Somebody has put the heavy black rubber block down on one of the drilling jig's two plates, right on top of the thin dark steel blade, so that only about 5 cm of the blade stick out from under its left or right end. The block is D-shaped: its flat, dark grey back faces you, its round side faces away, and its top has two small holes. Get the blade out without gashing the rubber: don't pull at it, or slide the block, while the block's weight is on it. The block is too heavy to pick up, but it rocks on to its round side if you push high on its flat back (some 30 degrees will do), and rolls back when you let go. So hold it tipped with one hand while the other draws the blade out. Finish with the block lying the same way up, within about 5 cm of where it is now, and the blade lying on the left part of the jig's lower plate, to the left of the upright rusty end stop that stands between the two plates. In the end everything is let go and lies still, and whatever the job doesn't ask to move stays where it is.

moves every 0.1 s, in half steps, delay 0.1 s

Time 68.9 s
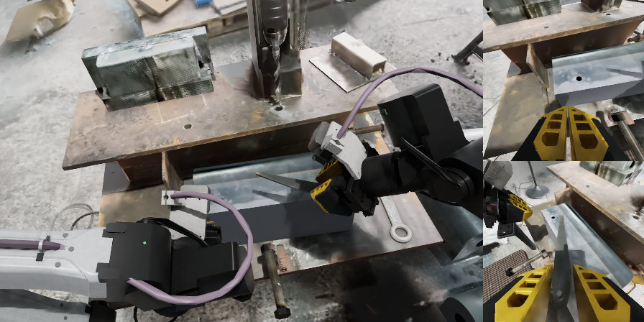C549 R518622335429563532540498591025 L465633330500555583600504497000

R442532508493522493490 L452442521497496494500
R426528503495520492490 L440432524497494494500
R449522509495518492490 L458440518499498494500
R445506516502520496490 L460444518500498496500
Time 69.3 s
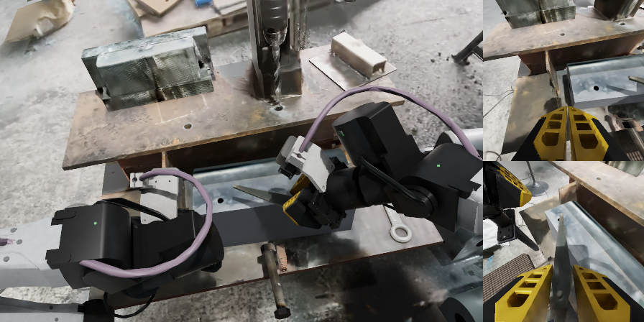C549 R508627332433567531543502590025 L456627333498557582600503500000

R434494519506520499490 L450444519498498498500
R415494513506518499490 L436436522498496498500
R439500514504518498490 L453444515
R441500514504518498490 L453448515498502500500
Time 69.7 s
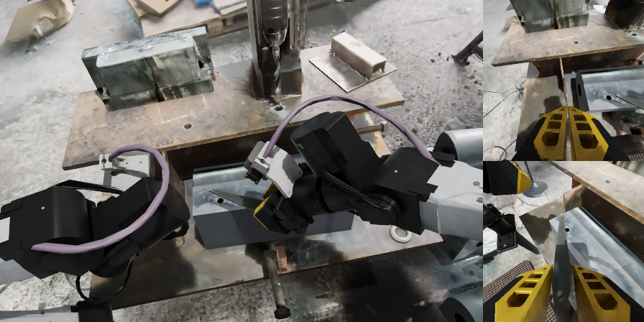C549 R496627332433567532545502589025 L446620336496559581600501505000

R433496515506520497490 L445446518496502500500
R415494513508518499490 L436440520496500500500
R435496513508516499490 L457450512498506500500
R437498514506518499490 L459450514498508500500
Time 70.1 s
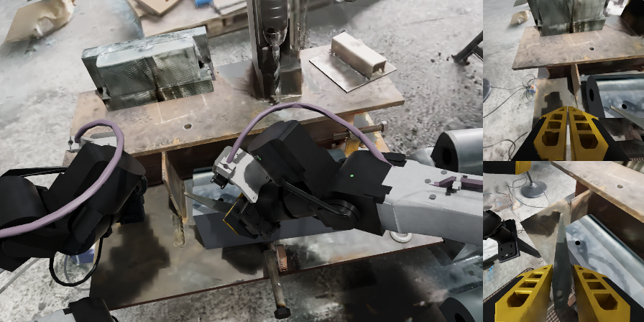C549 R485627331435568534547501588025 L436615338491562578600502510000

R429496513506518499490 L452450519498506498500
R414496509506518501490 L442444522498504498500
R437500508506516499490 L465450514502512498500
R439502508506518499490 L470454517502514498500
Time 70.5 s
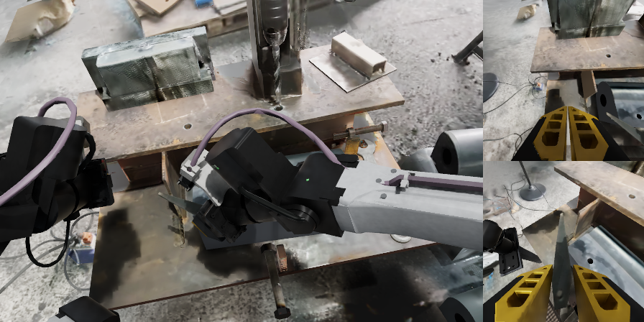C549 R473627330435567536549502587025 L425611341486565575599502516000

R431498511508518499490 L460454520500510498500
R416500504506516499490 L444446528500506498500
R438506504506516497490 L468454525502510498500
R438508506506516497490 L470460525502512498500
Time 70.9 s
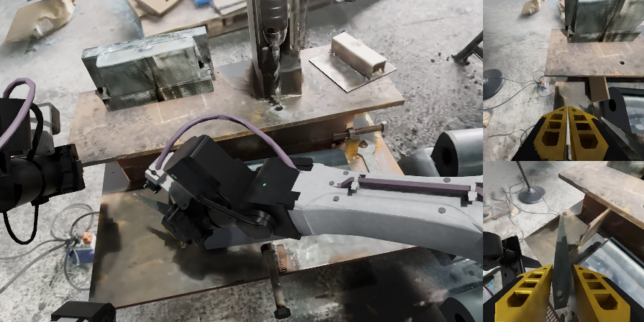C549 R461627330436567537552502586025 L415607344483568571598502521000

R430508507506518497490 L459458528502510498500
R414508505508518499490 L441452532502504498500
R436512502506516499490 L462460526502508500500
R442526506506516499490 L462460524502508500500
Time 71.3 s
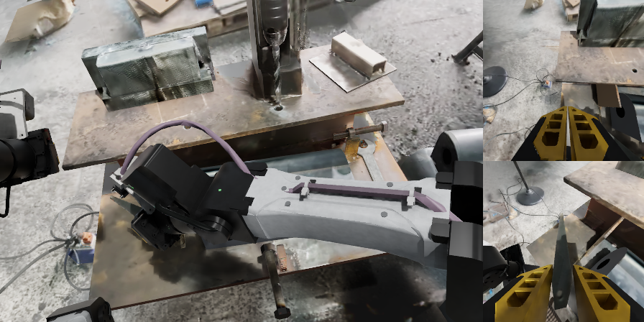C549 R449628329438568539554501584025 L405604349483571568597501523000

R441534512508516499490 L450458525502504500500
R427546511508516499490 L433450529504498502500
R446542503506514497490 L456458522
R460556506506512497490 L481468512506504503500
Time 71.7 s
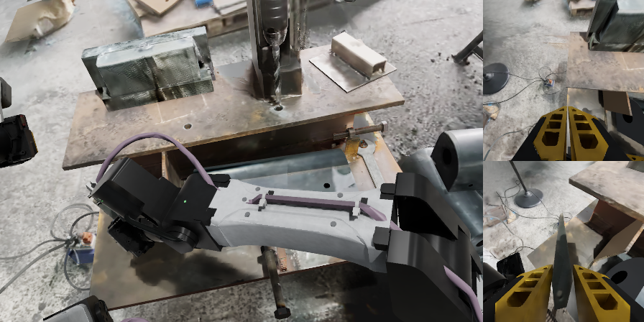C549 R439634330439568541557501582025 L395602353482574564597501526000

R469562511508512497490 L500470504508506503500
R463574516508512499490 L500470502508504503500
R473564513508510497490 L498472502508502501500
R483570510508510499490 L498472502508502501500
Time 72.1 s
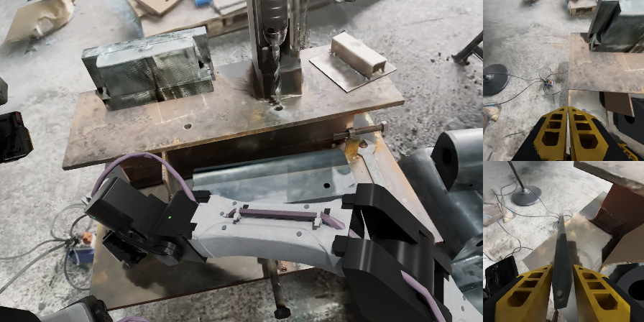C549 R435644332440568542558501582025 L395600353483573566597501524000

R485570512508508501490 L500478502506502501500
R493592513508508497490 L500490500
R507604507503508488490 L500496500
R513624509503508486490
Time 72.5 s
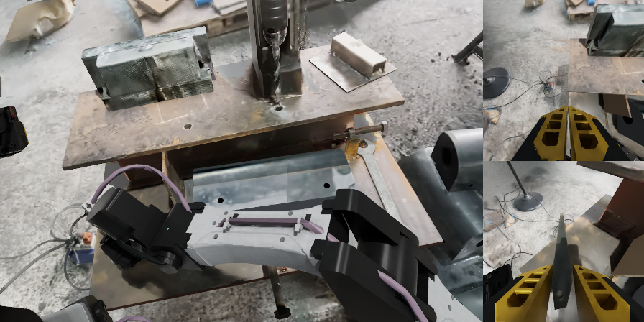C549 R431649333437564543558502582025 L395599353483572567597501523000

R511618511503508490490
R509618511503508490490
R515610509503508488490
R517596508503508490490
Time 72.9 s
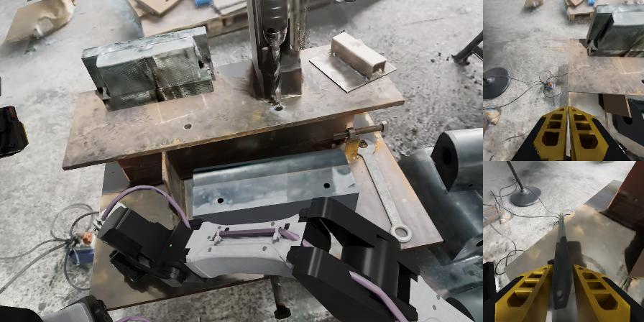C549 R430662333437565543558502582025 L395599353483572567597501523000

R517580508503508492490
R517572508503508492490
R519564508503508490490
R521556506503508490490
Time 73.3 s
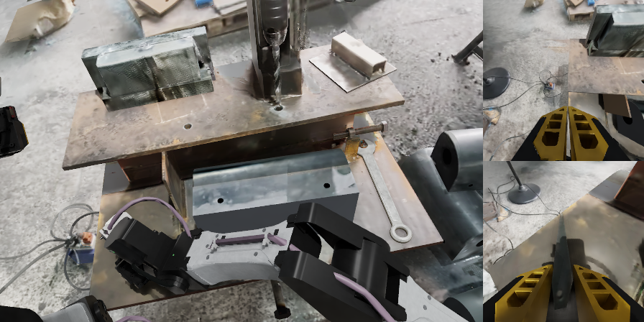C549 R430668333437565543558502581025 L395599353483572567597501523000

R521548508503508492529
R521542508505508491529
R521542506503508492523
R523544506503508490500
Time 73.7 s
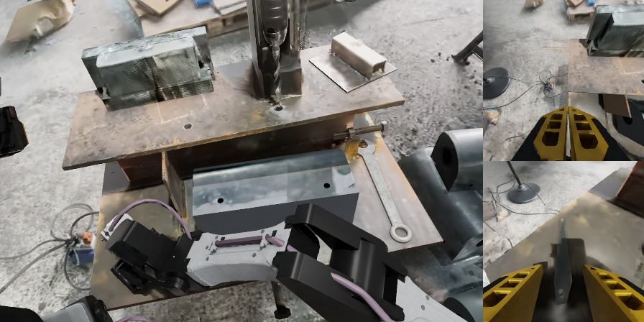C549 R430668333437565543558502581053 L395599353483572567597501523000

R519538506503508492500
R513530507503506494500
R510498501
R510478497
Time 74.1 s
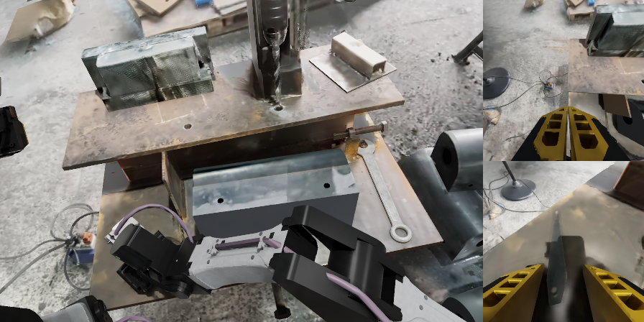C549 R432671334440566546560499580053 L395599353483572567597501523000

R508474495
R509462493
R507450491
R507444489
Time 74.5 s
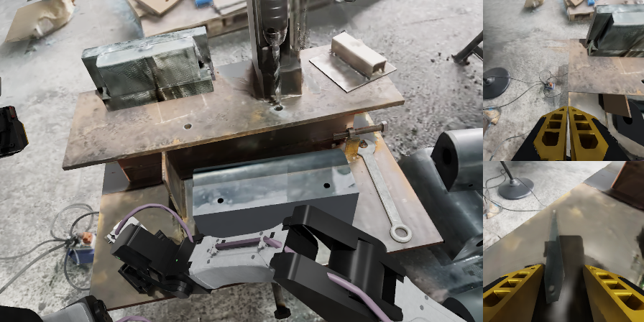C549 R433671334442567546561498579053 L395599353483572567597501523000

R503440490
R501434492
R497428492503498508500
R495424492503498508500
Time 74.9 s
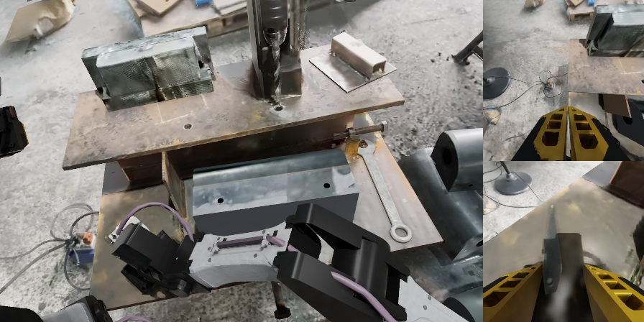C549 R435671334445570546561497579053 L395599353483572567597501523000

R495418492503498510500
R491418493503498512500
R489422493503498512500
R491428495503498510500
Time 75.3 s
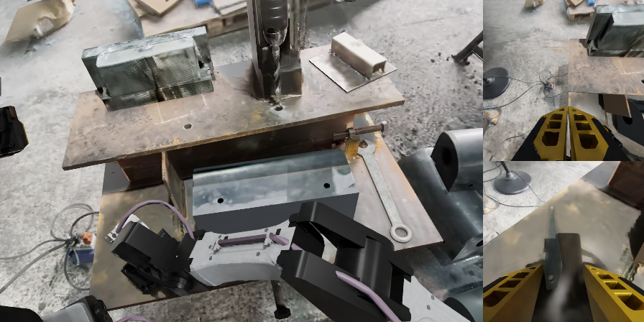C549 R435669334445569546561497579053 L395599353483572567597501523000

R491434495503498510500
R489432495503498512500
R489432495503498512500
R492438497503498510500
